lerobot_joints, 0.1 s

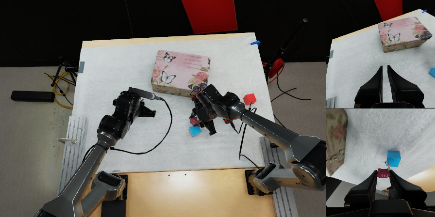R joints 37 85 -51 45 -19 90, 230 -44 88, -1 41 -91, -90 -40 -17, 30. L joints -23 59 -38 32 -5 -9, 293 168 154, 66 -21 -72, -33 -94 -3, 11. Camera -44 78 950, 36 0 -93, -3 -100 -2
{"right_j1.pos": 37.2, "right_j2.pos": 84.8, "right_j3.pos": -51.0, "right_j4.pos": 44.6, "right_j5.pos": -19.0, "right_j6.pos": 90.2, "right_grip.pos": 30, "left_j1.pos": -22.8, "left_j2.pos": 58.6, "left_j3.pos": -38.0, "left_j4.pos": 31.7, "left_j5.pos": -4.7, "left_j6.pos": -9.5, "left_grip.pos": 11}

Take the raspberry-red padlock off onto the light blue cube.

{"right_j1.pos": 33.2, "right_j2.pos": 87.7, "right_j3.pos": -52.6, "right_j4.pos": 52.5, "right_j5.pos": -27.2, "right_j6.pos": 86.4, "right_grip.pos": 0, "left_j1.pos": -22.4, "left_j2.pos": 40.9, "left_j3.pos": -30.2, "left_j4.pos": 32.7, "left_j5.pos": -6.5, "left_j6.pos": -10.2, "left_grip.pos": 9}
